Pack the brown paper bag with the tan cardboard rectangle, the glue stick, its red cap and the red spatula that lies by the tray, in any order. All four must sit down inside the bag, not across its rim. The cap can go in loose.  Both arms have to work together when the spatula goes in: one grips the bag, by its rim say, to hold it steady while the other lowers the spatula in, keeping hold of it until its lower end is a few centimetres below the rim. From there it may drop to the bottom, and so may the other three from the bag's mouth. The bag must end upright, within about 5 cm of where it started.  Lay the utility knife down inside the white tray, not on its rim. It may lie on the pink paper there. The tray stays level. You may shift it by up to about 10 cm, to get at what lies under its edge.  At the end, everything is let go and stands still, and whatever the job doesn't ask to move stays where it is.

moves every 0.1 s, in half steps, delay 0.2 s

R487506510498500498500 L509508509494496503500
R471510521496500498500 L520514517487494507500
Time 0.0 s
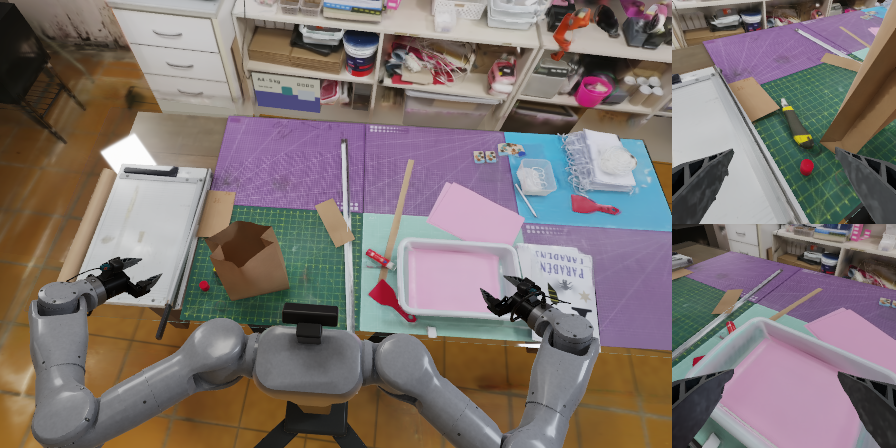C562 R615766353463556574589500545082e593722244 L371773363545561565583497445083e380709259

R445518538492500497500 L539522529477492509495
R427524552489500495500 L550528538468488512495
R404528565487496492500 L561532544466488514493
R395530574485496492500 L563532546466488516495
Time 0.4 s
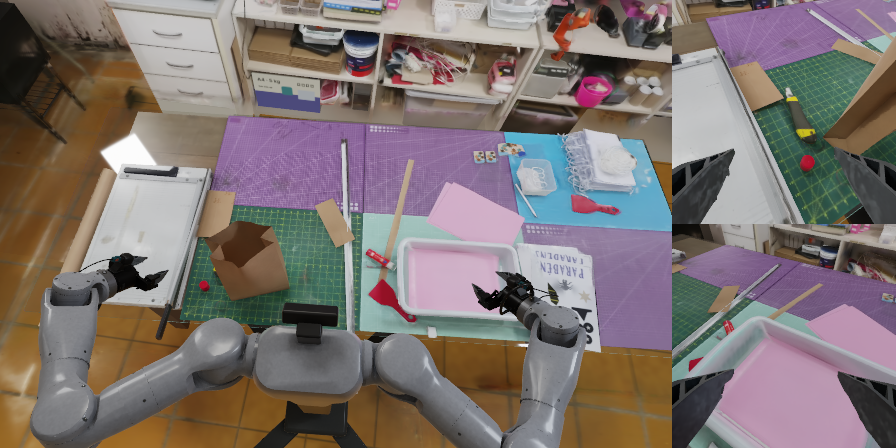C562 R609769359466560573590499543082e594722245 L374777367537572559588495452080e379707262

R386532577485496492500 L565534546464488516493
R384532577485496490500 L565532548464488514495
R382532577485494492500 L565532548466490514493
R382534579487494492500 L567532550466490514495
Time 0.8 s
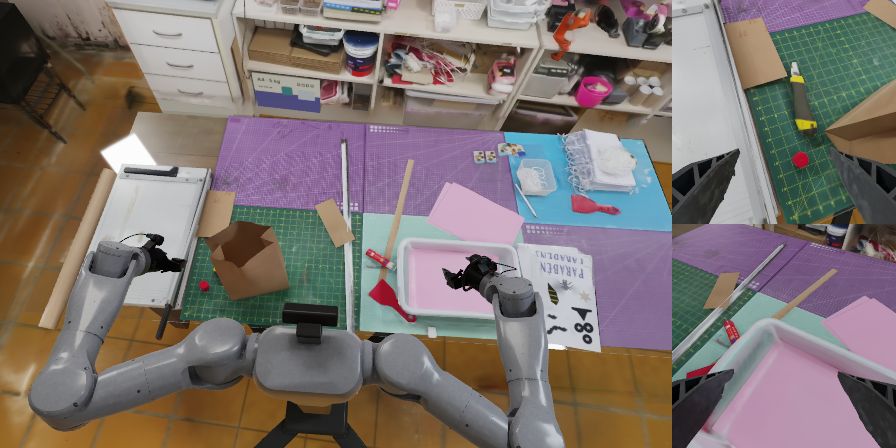C562 R590776373471570566591498542082e600722255 L384784375521589541594494465072e374708274

R382536579487494492500 L565538548464488514494
R380536576485494492500 L561554546456482517500e540402692
R382536579485494490500 L573584547451482518494e566400725
R384538579485494490500 L588610553448482518500e600404760
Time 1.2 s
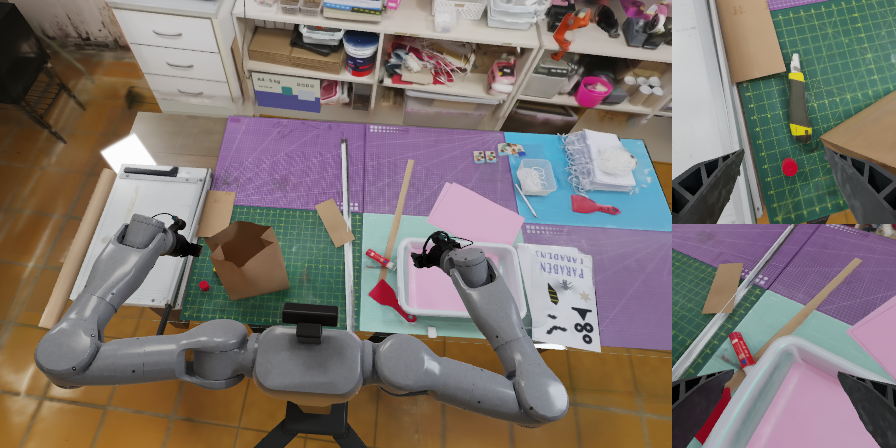C562 R569783388476578558591498541082e607725277 L392787383511596527596496474064e372706292

R382540577485496492500 L597638550450486516500e611430765
R384544577485496492500 L605664545456492513500e616466760
R384548575485494490500 L605668533465498506500e604500726
R384548575485496490500 L591656517473502503500e584524677
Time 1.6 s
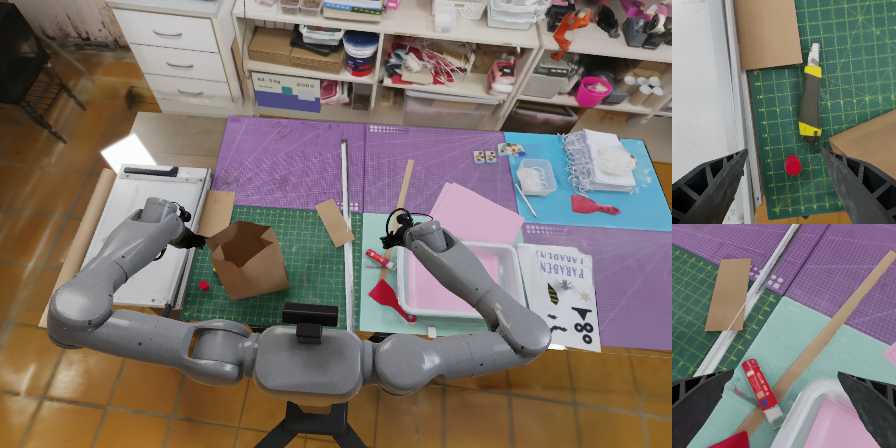C562 R549791404481585549591497541082e606726308 L392792387502599514599500485060e379694311

R385550573483496492500 L559610499482504502500e557526610
R387552573485496492500e386490631 L518546488490504501500
R389554573485498490500e371486618
R394548576487498488500
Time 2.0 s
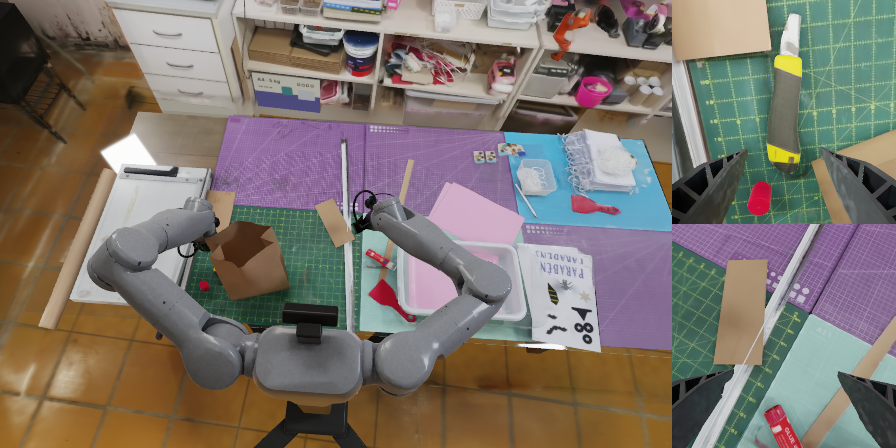C562 R528801419486591539591497542082e590729336 L404813390500600500599500484060e391694337

R397548572489498491500 Le517488510
R402558561487498492500 Le521484513
R427564542491498495500e368516541 L496498502
R447566524494500497500e395516522
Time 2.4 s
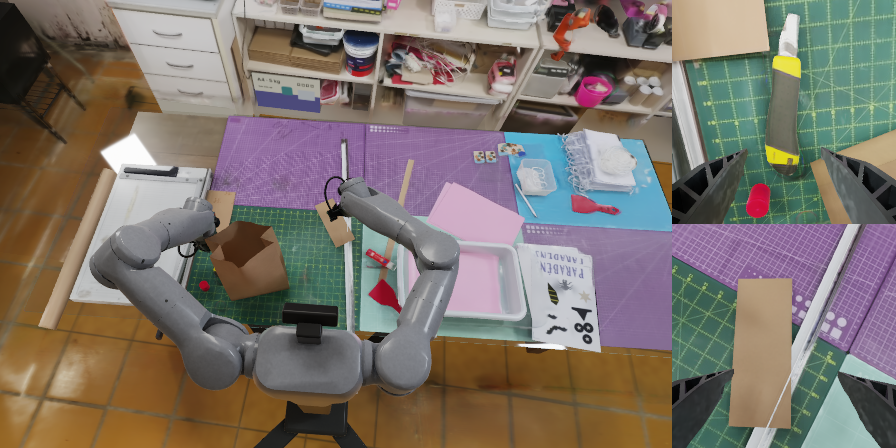C562 R510811433492595530591495542082e565730355 L404813390500600500599500484060e392693338

R480560514499500494500
R489554507
R494536497 Le517488508
R498512498 Le515490508
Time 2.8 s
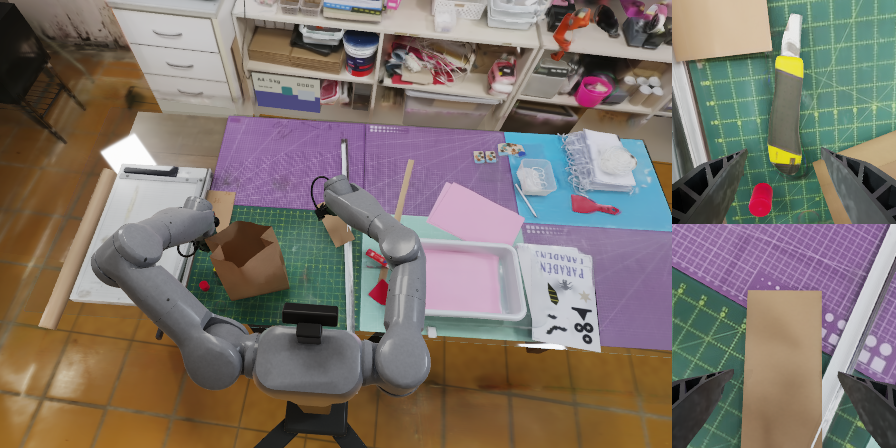C562 R501823438494596527590494542082e546734360 L404813391500600500599500484060e393692338

hold
hold
hold
R502502502
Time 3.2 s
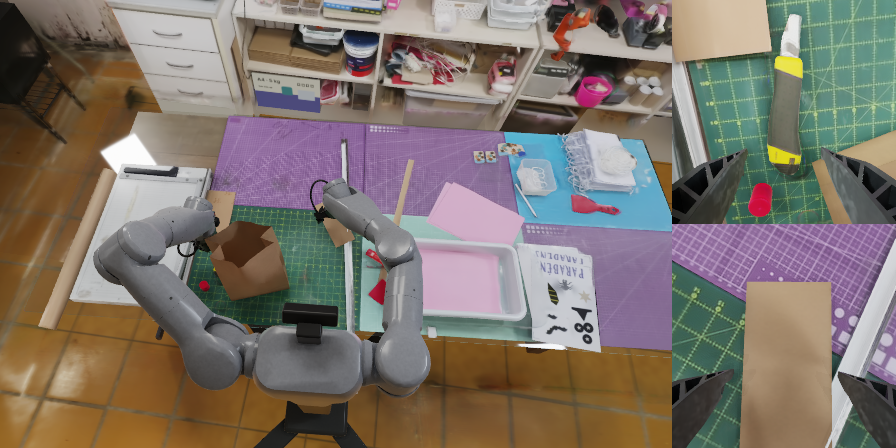C562 R501827438494596526590494542082e544736359 L404813391500600500599500484060e395691339

R502506504
R502510502
R500510500
R500510498498500502500e488492503
R500510500e488490503
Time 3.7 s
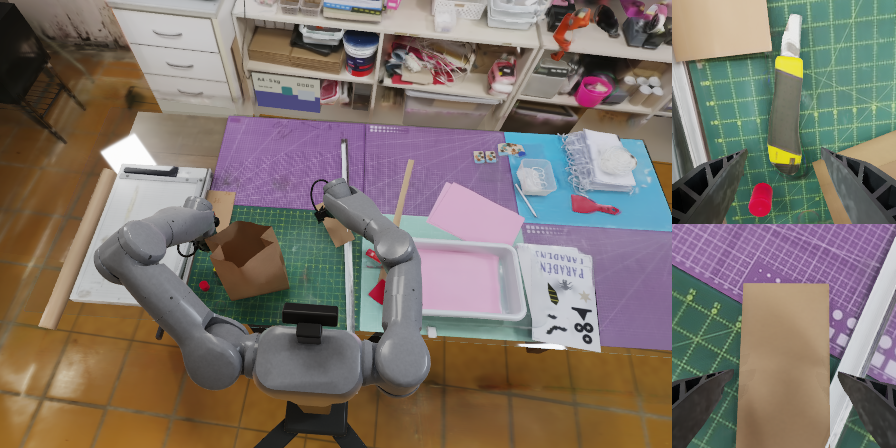C562 R501827439494596526590494542082e544736359 L404813391500600500599500484060e395691339

R505506505
R500504502
R500506500
R500510500
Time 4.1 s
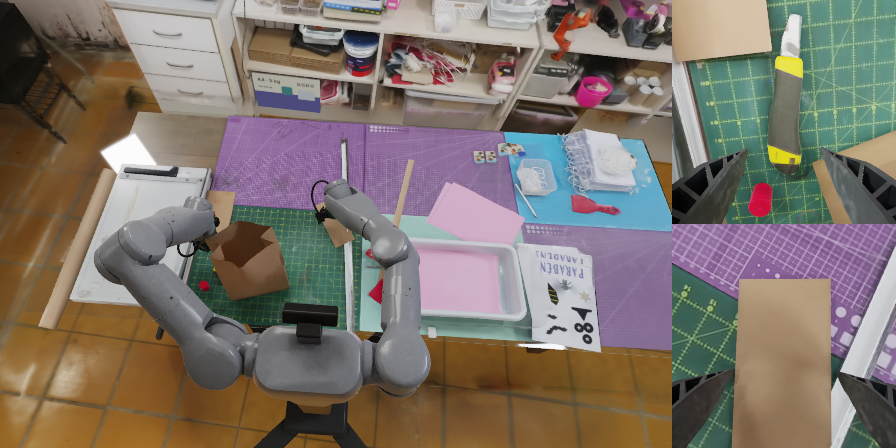C562 R502829439493596526591495542082e542736360 L404813391500600500599500484060e395691339

R500508498
R498508498e490492501
R498510498e488492503
R502506502
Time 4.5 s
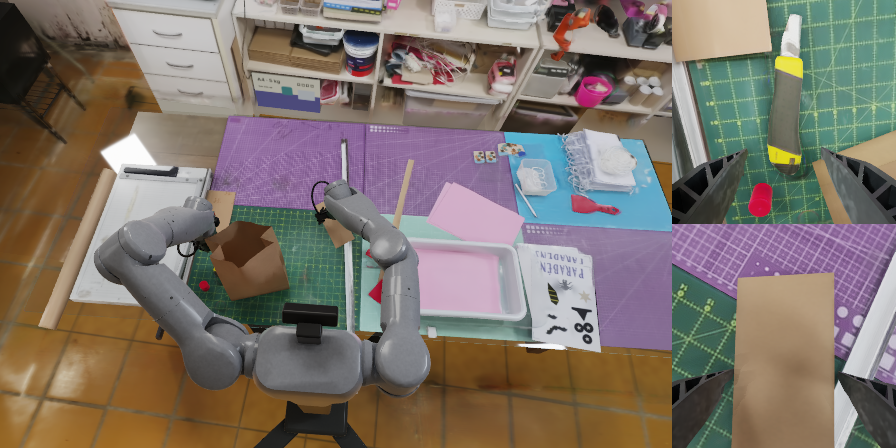C562 R501830439493596525591496542082e541736360 L404813391500600500599500484060e395691339

R500500500
R500500500
hold
hold
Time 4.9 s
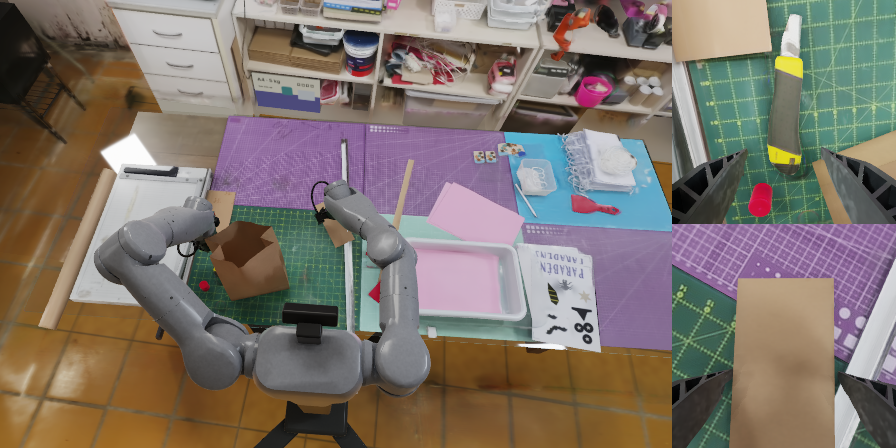C562 R501831439493596526591495542082e540735360 L404813391500600500599500484060e395691339

hold
hold
L500518498500498496500
R500502500 L502536498499498492500
R500502500500500500474 L501550494497498490500
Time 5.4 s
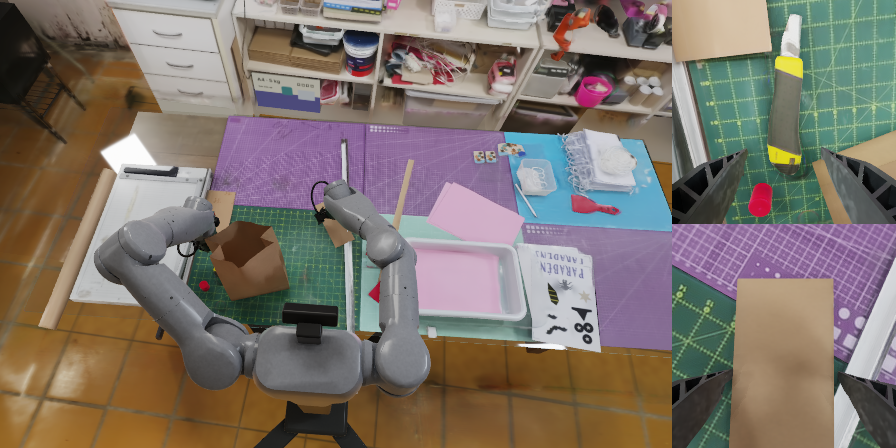C562 R501831439493596526591495542082e539735360 L404813391501600500599499484060e395692340

R500502500500500500474 L502552496497498490500
R500502498500500500480 L502548496499498494500e505530523
R500502498500500500480 L502544496e509524523
R500478498500500500480 L500538496498502500500
